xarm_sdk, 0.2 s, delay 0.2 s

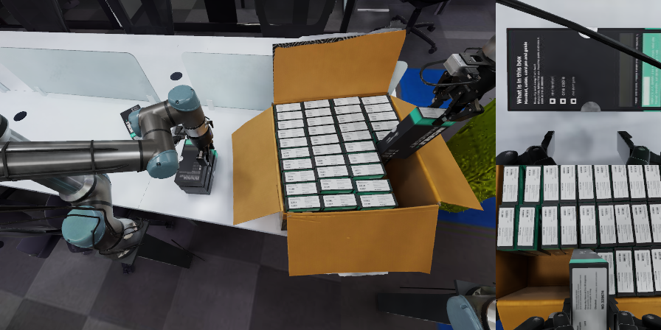R 429 -347 368, -4 14 -99, 98 21 -1, 41. L 343 322 147, 0 0 -100, 99 12 0, 72. Camera -62 20 879, 46 18 -87, 19 -98 -10
right.set_servo_cartesian([429.3, -346.6, 367.7, -179.4, -8.1, 102.1])
right.set_gripper_position(395)
left.set_servo_cartesian([342.9, 322.0, 146.6, -180.0, 0.1, 96.7])
left.set_gripper_position(697)

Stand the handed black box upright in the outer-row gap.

right.set_servo_cartesian([425.5, -328.3, 341.7, -179.8, -3.4, 102.5])
right.set_gripper_position(9)
left.set_servo_cartesian([342.9, 322.1, 146.9, -180.1, 0.0, 96.7])
left.set_gripper_position(701)
